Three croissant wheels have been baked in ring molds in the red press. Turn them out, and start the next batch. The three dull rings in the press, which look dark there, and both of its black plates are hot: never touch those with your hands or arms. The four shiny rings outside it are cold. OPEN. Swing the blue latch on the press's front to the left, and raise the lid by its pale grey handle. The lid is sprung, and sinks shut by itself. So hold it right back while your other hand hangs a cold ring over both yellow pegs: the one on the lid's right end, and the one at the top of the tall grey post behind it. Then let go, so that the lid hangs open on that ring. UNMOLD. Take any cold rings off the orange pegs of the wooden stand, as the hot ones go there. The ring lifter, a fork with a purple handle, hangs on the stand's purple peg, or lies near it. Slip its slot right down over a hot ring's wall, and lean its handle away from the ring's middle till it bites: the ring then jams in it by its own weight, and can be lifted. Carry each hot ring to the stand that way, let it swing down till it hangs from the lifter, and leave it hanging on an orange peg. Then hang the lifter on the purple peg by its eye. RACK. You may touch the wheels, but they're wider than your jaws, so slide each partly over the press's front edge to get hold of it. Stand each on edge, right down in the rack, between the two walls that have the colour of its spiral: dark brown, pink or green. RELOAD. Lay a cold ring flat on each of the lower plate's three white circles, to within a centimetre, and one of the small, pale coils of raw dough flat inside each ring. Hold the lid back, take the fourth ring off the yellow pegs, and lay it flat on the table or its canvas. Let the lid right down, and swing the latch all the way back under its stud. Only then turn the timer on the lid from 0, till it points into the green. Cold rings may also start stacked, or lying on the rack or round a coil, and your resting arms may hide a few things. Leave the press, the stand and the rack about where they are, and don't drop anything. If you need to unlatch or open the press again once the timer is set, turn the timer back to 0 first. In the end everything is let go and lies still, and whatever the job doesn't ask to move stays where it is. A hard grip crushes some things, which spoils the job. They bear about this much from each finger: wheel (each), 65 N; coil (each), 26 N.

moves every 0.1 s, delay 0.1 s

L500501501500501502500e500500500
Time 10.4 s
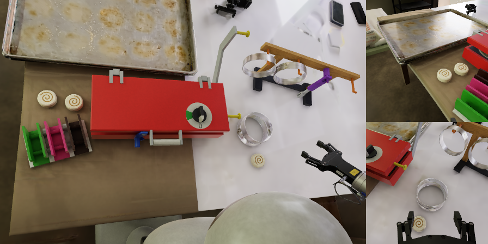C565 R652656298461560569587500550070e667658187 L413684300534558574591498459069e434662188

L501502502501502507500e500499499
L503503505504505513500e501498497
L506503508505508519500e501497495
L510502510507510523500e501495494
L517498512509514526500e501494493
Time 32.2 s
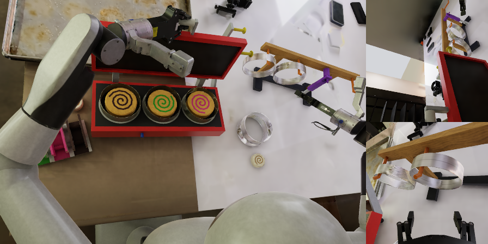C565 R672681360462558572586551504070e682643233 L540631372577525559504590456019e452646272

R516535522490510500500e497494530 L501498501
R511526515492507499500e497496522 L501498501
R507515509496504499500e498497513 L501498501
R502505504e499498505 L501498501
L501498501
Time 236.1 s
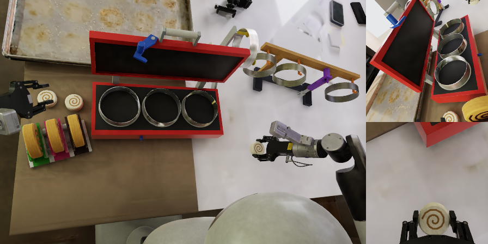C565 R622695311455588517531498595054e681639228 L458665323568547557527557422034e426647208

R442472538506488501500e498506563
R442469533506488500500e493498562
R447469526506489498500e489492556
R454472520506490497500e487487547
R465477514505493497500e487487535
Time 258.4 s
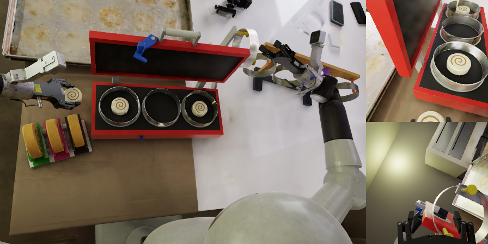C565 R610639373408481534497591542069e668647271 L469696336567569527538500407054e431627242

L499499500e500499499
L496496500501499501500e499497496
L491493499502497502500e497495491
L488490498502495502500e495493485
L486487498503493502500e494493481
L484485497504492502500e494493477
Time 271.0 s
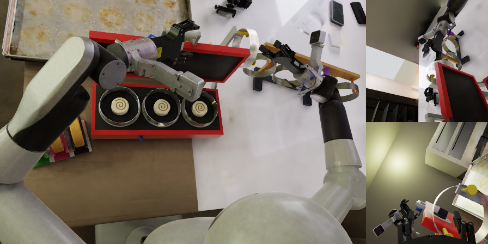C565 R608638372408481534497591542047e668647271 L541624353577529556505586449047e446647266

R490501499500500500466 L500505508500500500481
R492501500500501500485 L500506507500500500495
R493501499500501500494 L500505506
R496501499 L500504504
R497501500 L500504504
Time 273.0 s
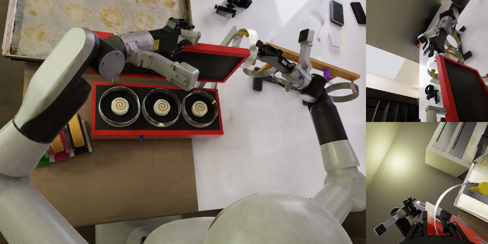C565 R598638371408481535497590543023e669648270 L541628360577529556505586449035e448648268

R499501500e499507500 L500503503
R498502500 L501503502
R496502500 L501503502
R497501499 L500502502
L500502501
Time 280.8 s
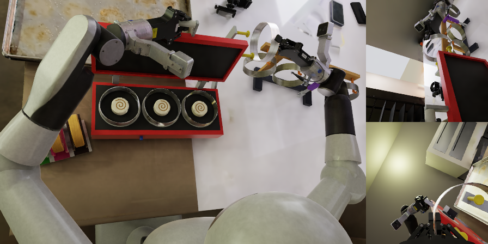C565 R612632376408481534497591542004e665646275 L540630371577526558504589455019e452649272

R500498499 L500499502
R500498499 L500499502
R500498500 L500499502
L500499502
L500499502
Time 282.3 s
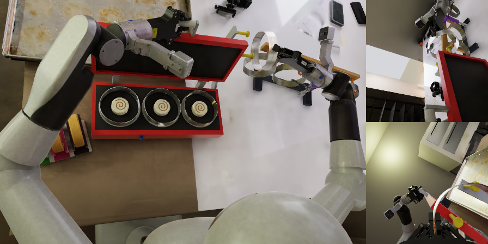C565 R613641362404499529514587547004e672645264 L540630371577526558504589455019e452649272

R509533446503495477498e521497457 L500499502
R510531447503496477498e518495456 L500499502
R510529452503496479498e514494460 L500499502
R509523462502497483498e509494468 L500499502
R506514477501498490498e505496481 L500499502
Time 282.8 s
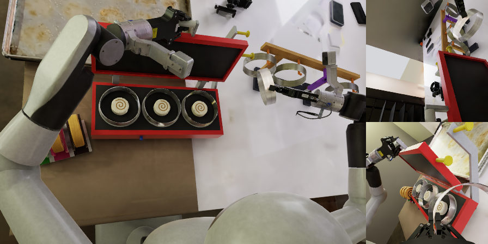C565 R618655340408532523540574554004e679644249 L540630371577526558504589455019e452649272

R503505490500499496498e502499492 L500499502
R501501498 L500499502
L500499502
L500499502
L500499502
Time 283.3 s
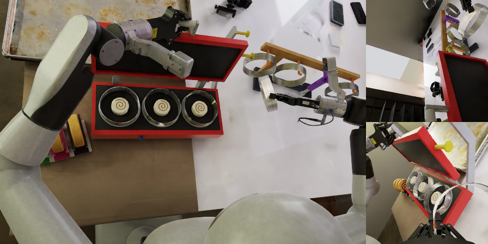C565 R619655339409534523541573554004e681643244 L540630371577526558504589455019e452649272

L500499502
L500499502
L500499502
L500499502
L500499502
L500499502
L500499502
L500499502
L500499502
R501510498501500496498e501499496 L500499502
R506537492502501485498e502498487 L500499502
R515566485504501472498e504495477 L500499502
R524582476506499464498e504491470 L500499502
R530582469508495460498e503487466 L500499502
R531571466509492460498e501482467 L500499502
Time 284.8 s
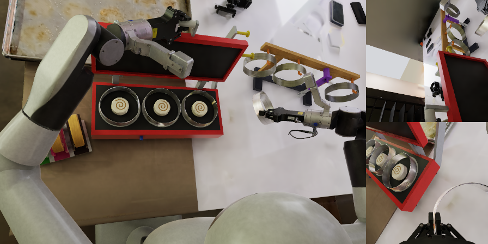C565 R630692329442576529571529564004e682639234 L540630371577526558504589455019e452649272

R527555468509490465498e499480471 L500499502
R518536474507490474498e498482478 L500499502
R510519483504493485498e498488487 L500499502
R503507492501497494498e499494495 L500499502
R501502498 L500499502
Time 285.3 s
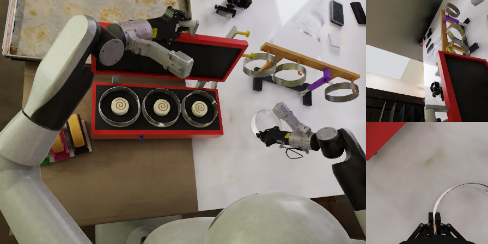C565 R637705321466588532567499574004e682633225 L540630371577526558504589455019e452649272

L500499502
L500499502
L500499502
L500499502
L500499502
L500499502
L500499502
L500499502
L500499502
L500499502
L500499502
L500499502
R500507500e500500501 L500499502
R500520500e500502504 L500499502
R499525499e501502505 L500499502
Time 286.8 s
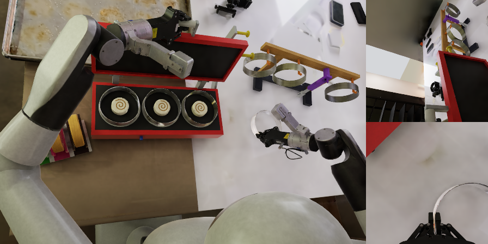C565 R638708321467588533568498574004e682633225 L540630371577526558504589455019e452649272

R498514499e500502504 L500499502
R499504499 L500499502
L500499502
L500499502
L500499502
L500499502
L500499502
L500499502
L500499502
L500499502
L500499502
L500499502
L500499502
L500499502
R500500500500500500532 L500499502
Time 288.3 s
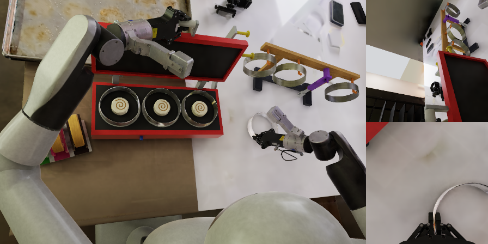C565 R638712321466588532567499574007e682633226 L540630371577526558504589455019e452649272

R500499500500500500532 L500499502
R500499500500500500524 L500499502
R500500500500500500506 L500499502
L500499502
L500499502
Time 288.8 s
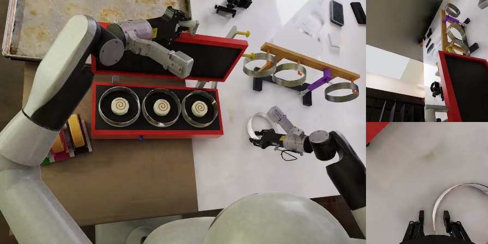C565 R638712321466588532567499574034e682633226 L540630371577526558504589455019e452649272

L500499502
L500499502
L500499502
L500499502
L500499502
L500499502
L500499502
L500499502
L500499502
R500496500 L500498496
R500492500 L500498490498499500490
R500490500 L500498486497500500490
R501490500 L500498486497500500490
R501490500 L500498486497500500490
R501491500 L500498487497500500490
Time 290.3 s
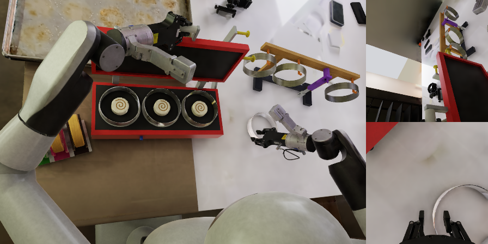C565 R637707321466588532567499574034e682633225 L540629364577528557504587451019e450649270

R501492500 L500499487497500500490
R501491500 L501500486497500500490
R502490499 L501500486497500500490
R502490499 L500500486497500500490
R502491500 L500500485497500499490
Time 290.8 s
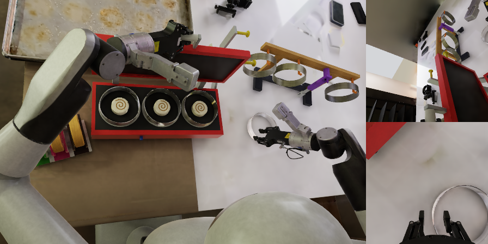C565 R638703321466588532567499574034e682632224 L541629357578531555505584446019e447648267

R501492500 L500500487497500500490
R503492499 L500501488497499500490
R505491498 L500502487497499500490
R507491498 L501502486497500500490
R507491499 L500503486497500500490
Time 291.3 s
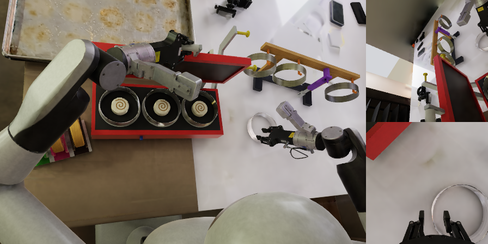C565 R639699320466588532567499574034e682632223 L542630350577534554505581441019e445649265

R507491499 L500503485497500500490
R506493499 L500502487
R508493498 L500503488497500499490
R509492497 L501504488496500499490
R510492497 L500505487497500500490
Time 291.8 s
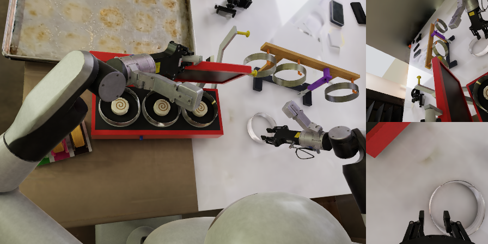C565 R642695319466588532567499574034e681630221 L542632343578536551506578437019e442649262

R510492497 L500505487497500500490
R510492497 L500505486497500500490
R509493498 L500504488497499500490
R509493498 L500505489497499500490
R509493497 L500506489497500500490
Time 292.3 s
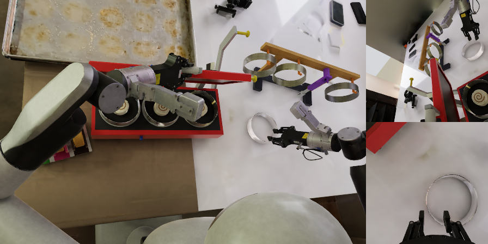C565 R646692318466588532567499574034e681629219 L543635336578539549506574433019e440650259

R510493497 L500506488497500500490
R510493497e500503495 L500507488497500500490
R510493497e500504495 L500507488497500499490
R508492498 L500506490497499499490
R509493498 L500507490497499500490
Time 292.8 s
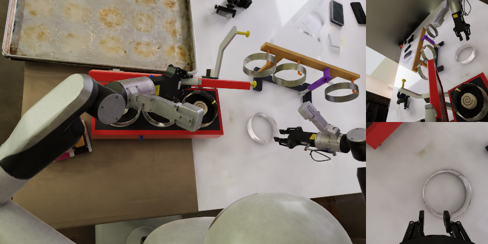C565 R650689317466588532567499574034e681629217 L543638330578540547506570429019e439651257

R509493497 L500507490497499500490
R510492497 L500508489497500500490
R510492497 L500508489497500500490
R510493497 L500509489497500500490
R509494497 L500507491
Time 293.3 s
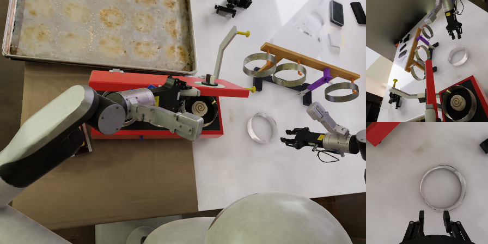C565 R655685316466588532567499574034e680628215 L544642324579543544506566425019e437653254

R505497498 L500508492498499500490
R502499499 L500509491497499499490
L500509491497499499490
L500510491497499500490
L500510492497500500490
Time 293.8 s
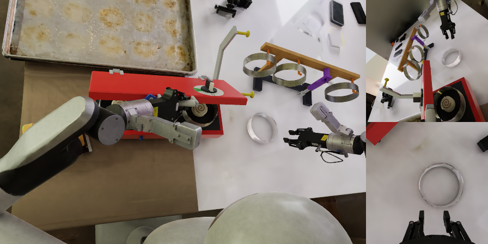C565 R655684316466588532567499574034e680628215 L545647319579545543507562422019e436654251

L500508493497500500490
L500509493497499499490
L500510493498499499490
L500511493498499500490
L500510493497500500490
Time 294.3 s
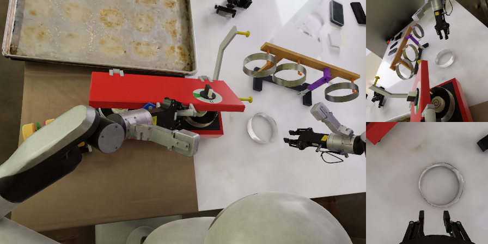C565 R656684315466588532567499574034e680628215 L545653314579547540507557418019e434656248

L500510493497500499490
L500509495498499499490
L500509495498499500490
L500510496498499500490
L500511495497500500490
